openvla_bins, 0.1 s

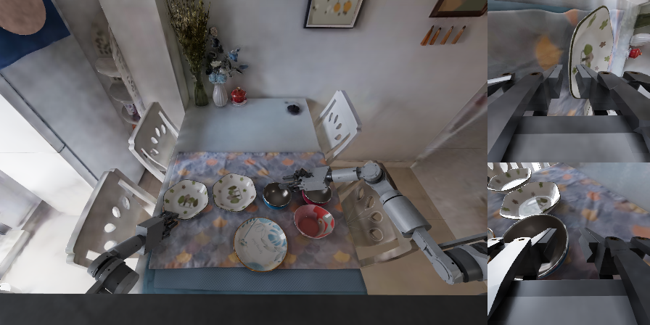R 179 89 935, -69 17 70, 49 -60 63, 35. L -283 231 857, 20 -6 98, 18 -98 -9, 20. Base. Camera 850, -1 -65 -76

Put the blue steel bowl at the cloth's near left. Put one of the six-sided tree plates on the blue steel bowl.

126 128 130 129 128 128 125 128 128 133 128 127 130 74 128 128 128
